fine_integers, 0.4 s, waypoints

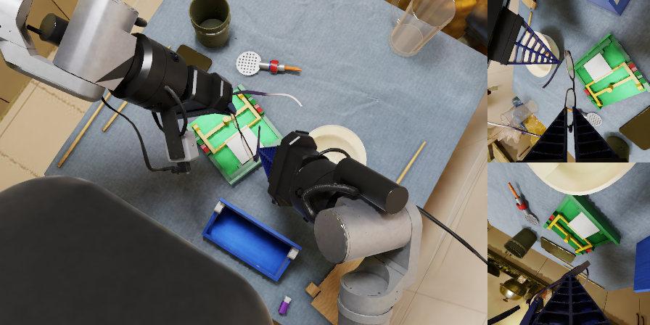R 311 -8 152, 23 57 -79, -86 -26 -44, 0. L 332 72 195, 22 -51 -83, -41 73 -55, 10. Camera 167 -56 904, 14 9 -99, 52 -85 0
31133,-849,15250,-20755,13607,1639,0,33211,7212,19488,-7143,28367,-8764,974

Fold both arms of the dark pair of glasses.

30891,-956,15656,-20790,13604,1656,0,33213,7218,19486,-7149,28366,-8772,0
